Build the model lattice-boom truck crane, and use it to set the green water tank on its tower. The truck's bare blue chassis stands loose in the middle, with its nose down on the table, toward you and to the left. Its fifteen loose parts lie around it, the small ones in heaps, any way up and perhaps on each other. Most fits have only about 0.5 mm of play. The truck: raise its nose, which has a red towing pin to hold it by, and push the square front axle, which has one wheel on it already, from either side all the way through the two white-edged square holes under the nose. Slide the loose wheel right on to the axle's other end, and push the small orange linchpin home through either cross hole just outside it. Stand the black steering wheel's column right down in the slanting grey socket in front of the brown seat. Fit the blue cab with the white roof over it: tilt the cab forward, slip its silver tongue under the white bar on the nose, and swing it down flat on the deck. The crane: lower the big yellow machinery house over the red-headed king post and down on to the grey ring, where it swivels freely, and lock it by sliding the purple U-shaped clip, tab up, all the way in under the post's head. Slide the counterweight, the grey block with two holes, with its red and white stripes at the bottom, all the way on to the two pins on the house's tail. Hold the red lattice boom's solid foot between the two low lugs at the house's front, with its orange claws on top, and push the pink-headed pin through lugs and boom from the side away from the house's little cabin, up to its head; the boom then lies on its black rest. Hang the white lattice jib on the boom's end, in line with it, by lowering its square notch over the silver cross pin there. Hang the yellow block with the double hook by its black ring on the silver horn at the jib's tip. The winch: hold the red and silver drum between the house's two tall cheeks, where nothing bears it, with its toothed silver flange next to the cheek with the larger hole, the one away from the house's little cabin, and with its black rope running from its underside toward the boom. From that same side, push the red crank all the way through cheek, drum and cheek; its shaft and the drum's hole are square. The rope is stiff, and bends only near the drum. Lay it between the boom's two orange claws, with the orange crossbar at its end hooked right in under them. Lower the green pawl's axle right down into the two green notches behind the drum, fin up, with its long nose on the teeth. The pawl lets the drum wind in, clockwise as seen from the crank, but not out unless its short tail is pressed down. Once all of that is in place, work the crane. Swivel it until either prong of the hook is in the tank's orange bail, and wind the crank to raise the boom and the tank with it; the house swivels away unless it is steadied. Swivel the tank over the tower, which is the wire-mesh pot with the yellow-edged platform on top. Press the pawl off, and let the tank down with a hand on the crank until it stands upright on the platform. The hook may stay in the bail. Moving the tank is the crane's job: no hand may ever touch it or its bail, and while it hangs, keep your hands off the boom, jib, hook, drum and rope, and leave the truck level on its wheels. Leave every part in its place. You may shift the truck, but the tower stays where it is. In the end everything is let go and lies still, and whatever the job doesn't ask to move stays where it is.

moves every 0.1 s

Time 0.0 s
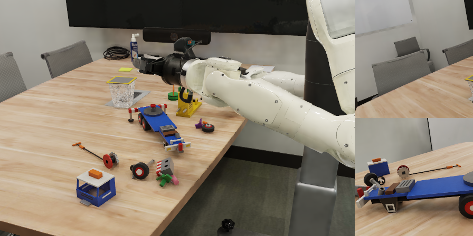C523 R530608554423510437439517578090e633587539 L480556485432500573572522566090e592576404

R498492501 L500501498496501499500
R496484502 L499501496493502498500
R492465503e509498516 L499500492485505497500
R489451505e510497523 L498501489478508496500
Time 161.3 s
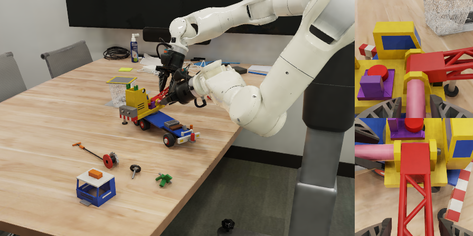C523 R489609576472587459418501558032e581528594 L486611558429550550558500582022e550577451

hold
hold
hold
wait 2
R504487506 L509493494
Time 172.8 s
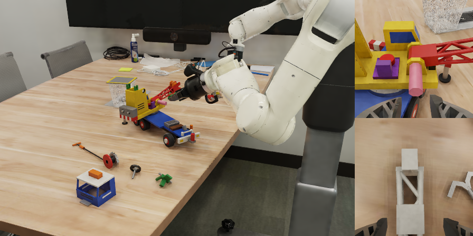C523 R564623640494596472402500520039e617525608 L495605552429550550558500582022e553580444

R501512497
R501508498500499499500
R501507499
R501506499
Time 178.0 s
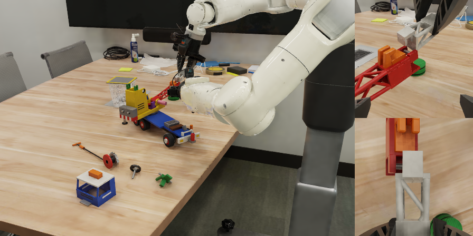C523 R506597602473596509420472553023e599520605 L505602571485525596599500515070e538568436

R501504500
hold
hold
hold
R501503500
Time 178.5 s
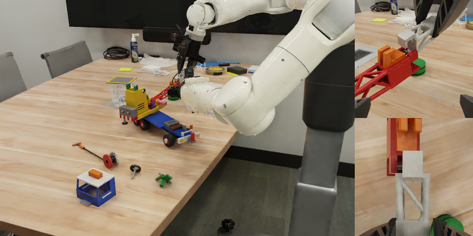C523 R506597602473596509420472552023e599520605 L505602571485525596599500515070e538568436

R501506501
R502505500
R504502499
R503501499497500495490
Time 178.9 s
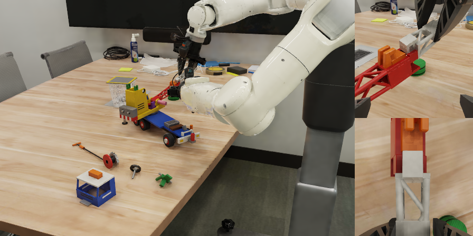C523 R507599602474596507419474552023e599521605 L505602571485525596599500515070e538568436

R502502500495501492490
R499501502494502491490
R500501501494502491490
R499502503494502491490
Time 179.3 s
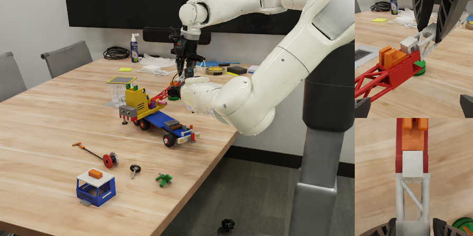C523 R507599602487599499418490556023e592520602 L505602571485525596599500515070e538568436

R499503502494502491490
R500504503496502493490
R500504502498501496490
R501504502
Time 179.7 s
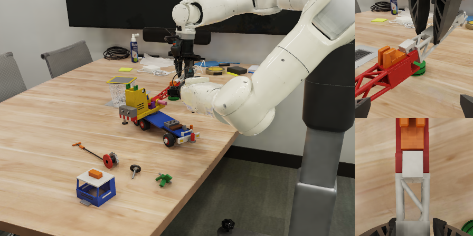C523 R507601602494600494418499557023e586520599 L505602571485525596599500515070e538568436

R501505501
R501503500
R501502500
hold
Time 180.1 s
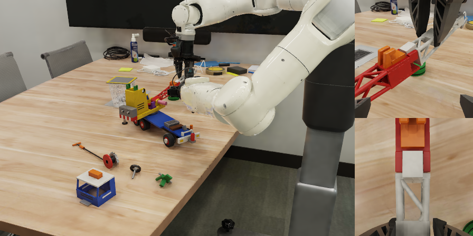C523 R507602603495600494418500558023e586521598 L505602571485525596599500515070e538568436

hold
R500500500
hold
R500495500
R500491500
R499488500
R500488502
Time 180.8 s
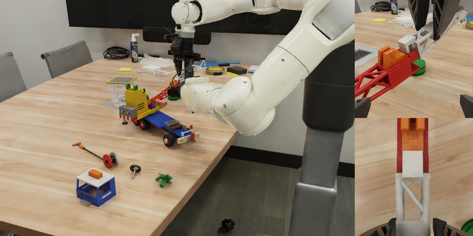C523 R507598602495600493418500557023e586519599 L505602571485525596599500515070e538568436

R501488502
R501489502
R500493501
R500497501e500494500
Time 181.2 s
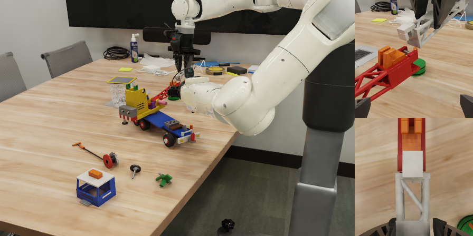C523 R507595602495600493418500557023e586518599 L505602571485525596599500515070e538568436

R501500501e500495500
hold
hold
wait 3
R499499500503499504490
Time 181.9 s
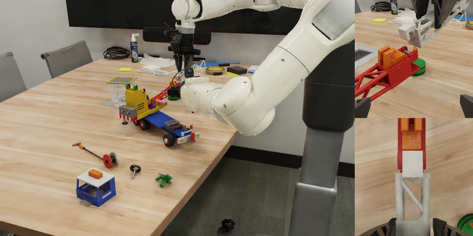C523 R507595603495600494418500558023e586517599 L505602571485525596599500515070e538568436

R499500500506498508490
R500500500506498510490
R500500499506498510490
R500501499506498510490
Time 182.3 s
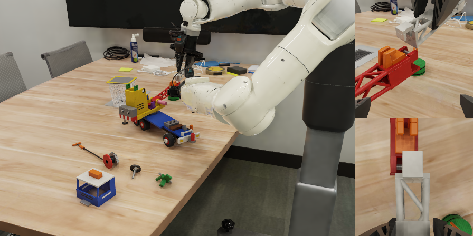C523 R505595602480598504418481554023e594517603 L505602571485525596599500515070e538568436

R500501499506498510490
R502503500504499505490
R503505501
R501504502
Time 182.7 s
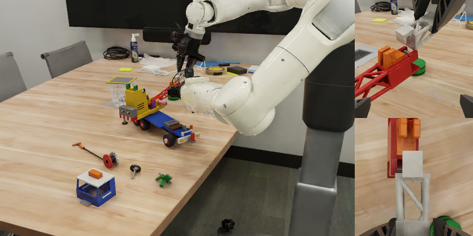C523 R506596602473596507418473551023e598518605 L505602571485525596599500515070e538568436

R501504502
R501505503
R501505502
R501503501
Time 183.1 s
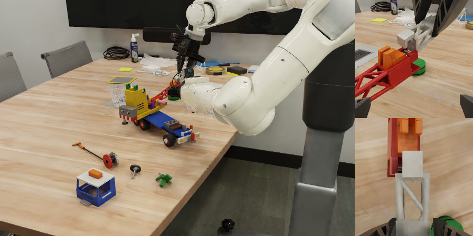C523 R506597602473596508418473551023e599519605 L505602571485525596599500515070e538568436

hold
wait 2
R501504502
R501507502
R502505500
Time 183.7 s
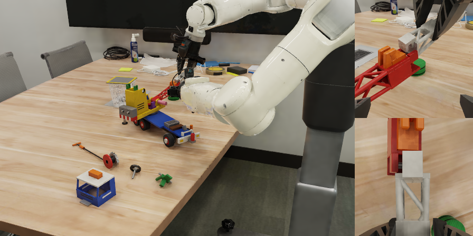C523 R506599603473596508419473552023e598519605 L505602571485525596599500515070e538568436

R503502498
R503501498497501496490
R502501501494502492490
R499500502493502491490
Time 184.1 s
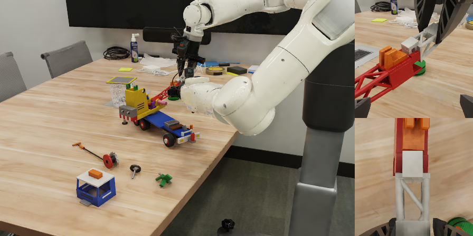C523 R507600602481598502417483554023e595519603 L505602571485525596599500515070e538568436

R499500502494502492490
R500502502494502491490
R499503502494502491490
R499503503496502494490
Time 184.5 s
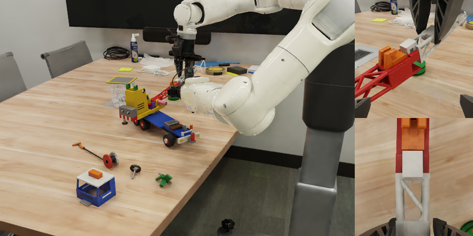C523 R507600602493600494418498556023e587519599 L505602571485525596599500515070e538568436

R500504502497501496490
R501504501
R500504501
R501503501
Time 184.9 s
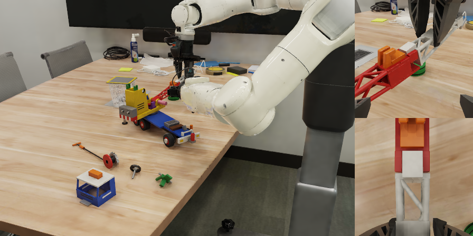C523 R507602603496600492418501557023e585520598 L505602571485525596599500515070e538568436

hold
hold
hold
R500501500498500502490 L501497489
R500503500496500503490 L503494478
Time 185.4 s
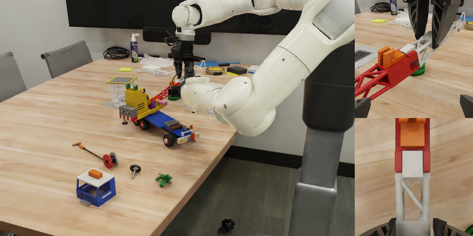C523 R507602603494599490418501557023e586520598 L506602568485525596599500515070e539568433

R500503500494500503490 L504493472
R499503501494500504490 L505492473
R507502495497505503490 L504493473
R516500488499510501490 L504493472
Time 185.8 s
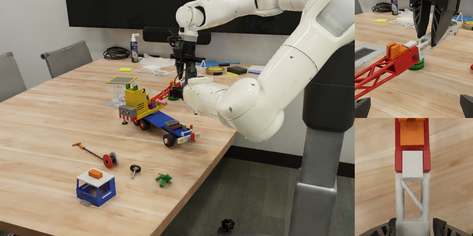C523 R509603601490598485421501561023e590522601 L508599557485526596599500515070e540566423

R517500486499509500490 L502495483
R513500488499507500490 L501498495
R507500493500503501490
R503500497
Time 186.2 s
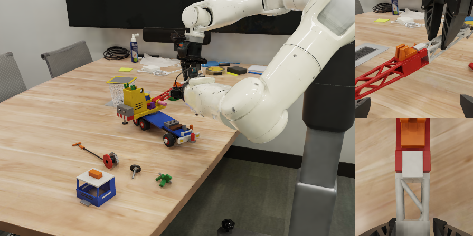C523 R513603598488598486426501567023e596522603 L508598554485526596599500515070e540565419

hold
hold
hold
hold
R500500501500501500514
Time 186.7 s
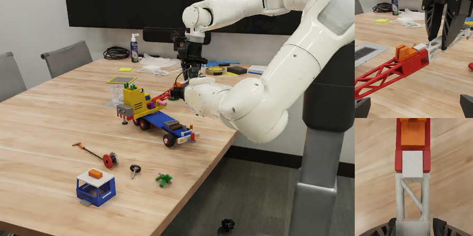C523 R513603598488598486426501567024e596522604 L508598554485525596599500515070e540565419

R500500501500500500508
hold
hold
hold
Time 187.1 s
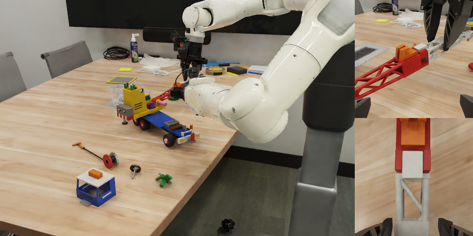C523 R513603598488598486426501567031e596521604 L508598554485525596599500515070e541565419

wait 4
R501486502
R503472504
R506468510502497501500
R510473514504494501500
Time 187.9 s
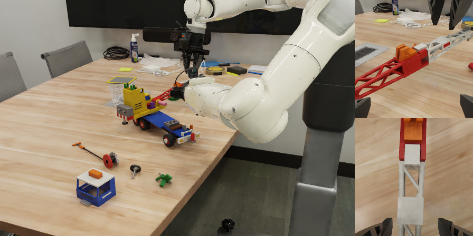C523 R515595600488598487425500566031e598518605 L508598554485525596599500515070e541565419

R520487529509485501500
R528498540513477502500
R534509545515477500500
R533514543515476499500
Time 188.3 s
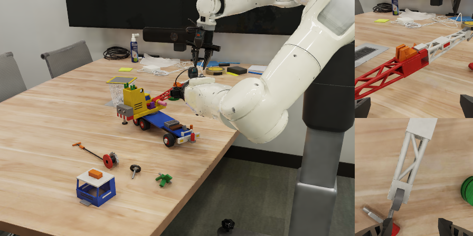C523 R525592615488599501409489541031e609515608 L508598554485525596599500515070e541565419

R532518542514475499505
R532519542514476498505
R529525537514477497500
R525531532514477496500e520511501
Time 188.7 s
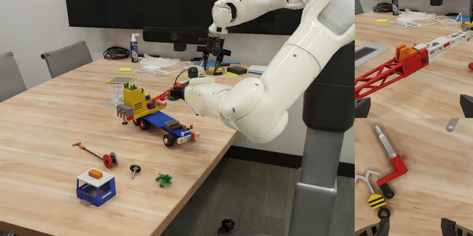C523 R538602635487597520401487497035e620516609 L508598554485525596599500515070e541565419

R522534525512480495500e513512500
R517532519510483496500
R513526514508487497500
R513523511506490496500
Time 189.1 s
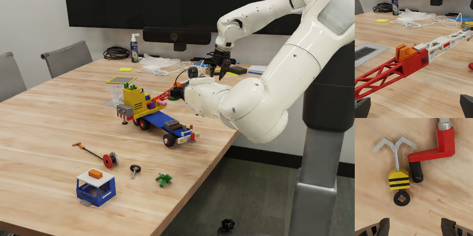C523 R544613644486594531404494472035e623520609 L508598554485525596599500515070e541565419

R507515507504493497500
R504510504502496499500
R500505500
R501503499
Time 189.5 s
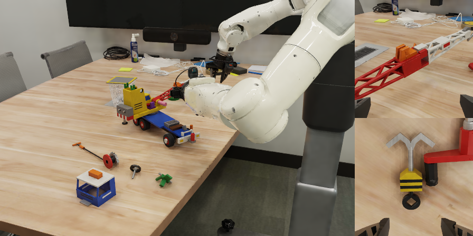C523 R545616645485593533406497467035e623521609 L508598554485525596599500515070e541565419

hold
hold
R499512503501500499500
R498521507501500498500
R498522506501499497500
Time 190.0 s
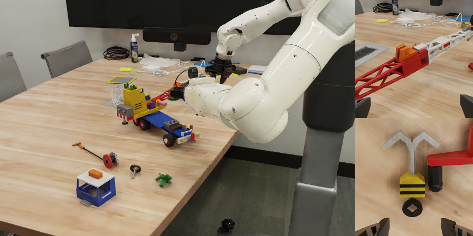C523 R545622647487593534406499467035e620522609 L508598554485525596599500515070e541565419

R498517505
R498514503
R498512503
R498509502
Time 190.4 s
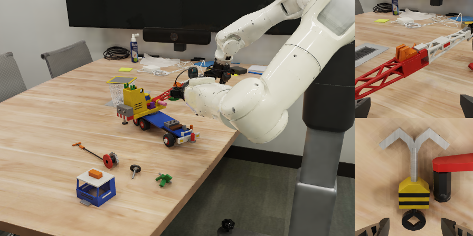C523 R544627649488593535406500467035e616524608 L508598554485525596599500515070e541565419

R499507501
R499506500
R499506500
R498506500
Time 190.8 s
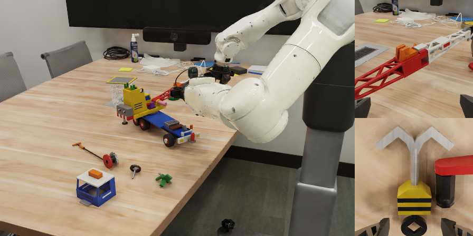C523 R544629650488593535406500467035e615525608 L508598554485525596599500515070e541565419

R499506500
R499506500
R499504500
R499502499500500500474
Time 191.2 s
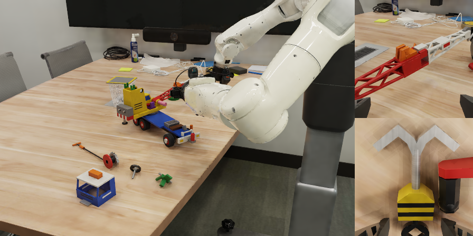C523 R544631651488593535406500467029e614526608 L508598554485525596599500515070e541565419

R499501498500500500474
R499500498500500500486
R499501498499500500490
R499501498499500500490
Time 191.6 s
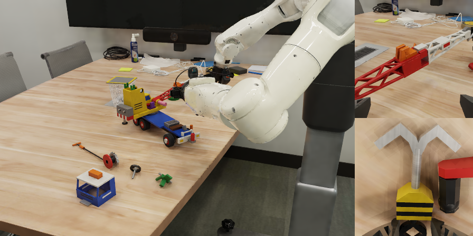C523 R544631651488593535406500467020e614526608 L508598554485525596599500515070e541565419

R499500498500500500490
R499500498
hold
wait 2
R501489499499502500490
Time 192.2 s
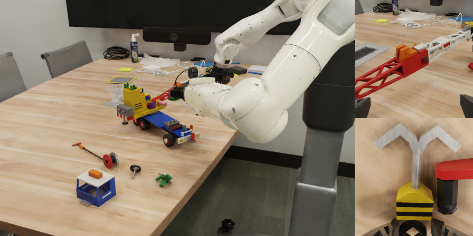C523 R544630650488593535405500467020e614525608 L508598554485525596599500515070e541565419

R503477498499504500490
R511481497498516501490
R518493493496526502490
R522500490495528502490
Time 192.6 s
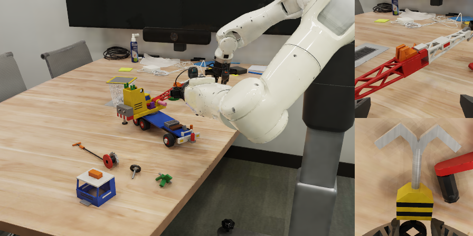C523 R548625647495594533401499488020e617524608 L508598554485525596599500515070e541565419

R524501491495529501490
R524501490496530500490
R523501490497530500490
R523501490498529500490
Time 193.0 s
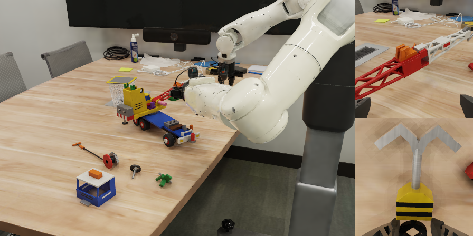C523 R559626642509596526407498537020e618525608 L508598554485525596599500515070e541565419

R524501491498529500490e508507500
R519504492498523499490e507508499
R515506494499518499490
R508507498500511500490
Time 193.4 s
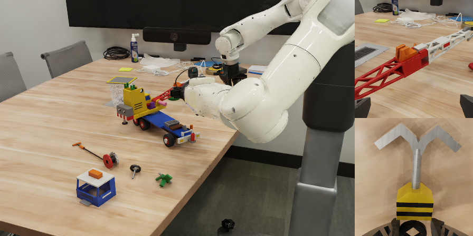C523 R566628639517597520423501563020e620527608 L508598554485525596599500515070e541565419

R503508500500504500490
R501507502
R501506502
R501504502
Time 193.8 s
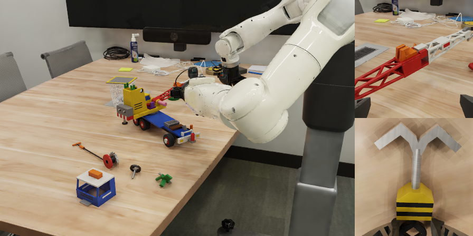C523 R567631638517597519424501565020e619528608 L508598554485525596599500515070e541565419

R501502502
R500500502
R500499502
R500500502
R500500502
R501500502
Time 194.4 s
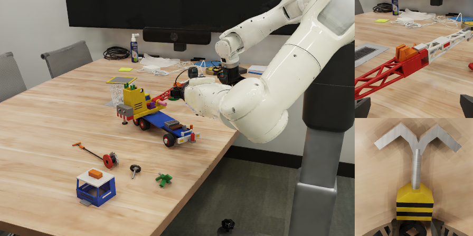C523 R567632639517597519424501565020e619528608 L508598554485525596599500515070e541565419

hold
hold
R501500501500501500514
R501500501500501500508
hold
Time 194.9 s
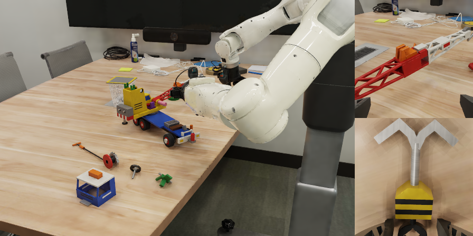C523 R567632639517597519424500565028e619528608 L508598554485525596599500515070e541565419

hold
hold
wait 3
R497487497500498500500
R495474494499496500500
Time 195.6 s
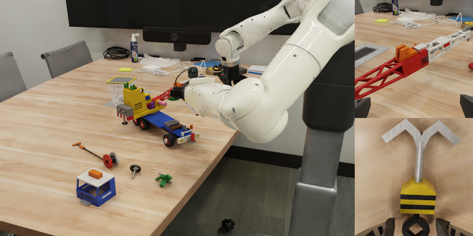C523 R567630638518596519424501565027e619528608 L508598554485525596599500515070e541565419

R494478496496486501500
R496489499494477502500
R501495501493474501500
R501497502492472501500
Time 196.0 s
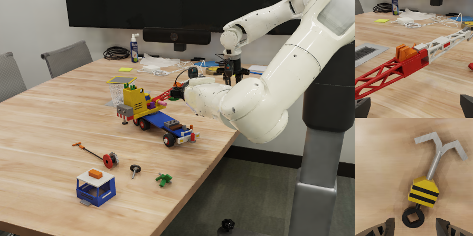C523 R565624637510599514406505534027e625524609 L508598554485525596599500515070e541565419

R501497503493472501511
R502497503493472502511
R501498502493472503506
R502498504494472503500
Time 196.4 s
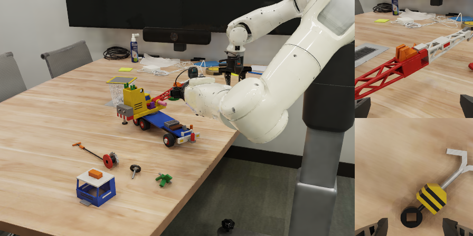C523 R565623637503600505400503491037e629522608 L508598554485525596599500515070e541565419

R502498503495472503500
R502497503496472504500
R501498503496472505500
R501498503496472505500
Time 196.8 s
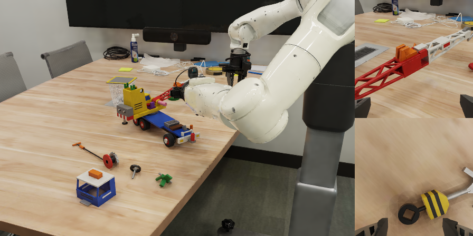C523 R565622637495600498414494449037e632522608 L508598554485525596599500515070e541565419

R502498502497472505500
R502498503497472506500
R502498503497472507500
R503498503498472507500
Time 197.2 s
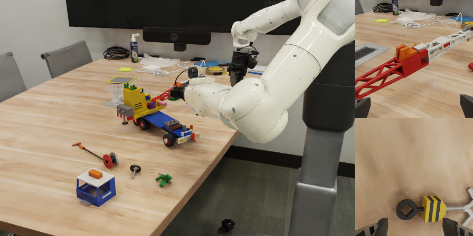C523 R565622638488599490443484419037e634521608 L508598554485525596599500515070e541565419

R504498502499471508500
R503498502499469509500
R505498501499469509500
R504498501500470509500
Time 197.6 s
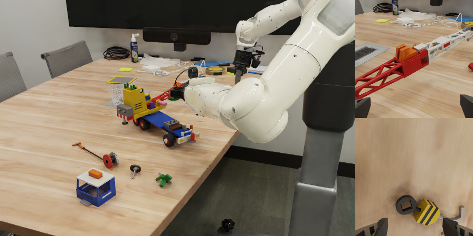C523 R566621638480596481486478403037e634521608 L508598554485525596599500515070e541565419

R503498502501472509500
R502498502501473510500
R502499501502473511500
R503500502502473511500
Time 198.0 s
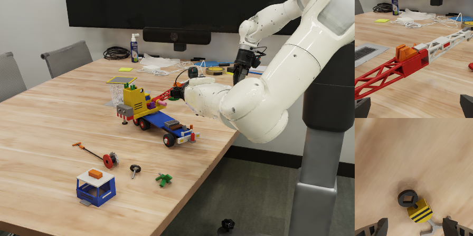C523 R566619639473593473530482406037e633521608 L508598554485525596599500515070e541565419

R503500501502474511500
R502500502503475511500
R502500501503478510500
R502500501502481509500
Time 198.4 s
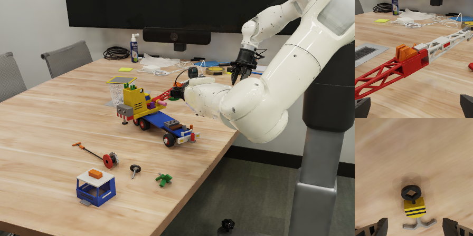C523 R567618639468588466564493423037e630523608 L508598554485525596599500515070e541565419

R502501501502485507500
R502501501502489505500
R501501500501492503500
R501501500500495502500
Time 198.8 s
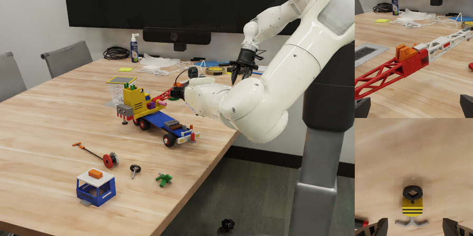C523 R567618639467587463574500433037e628524608 L508598554485525596599500515070e541565419

hold
hold
hold
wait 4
R496499496504501496500
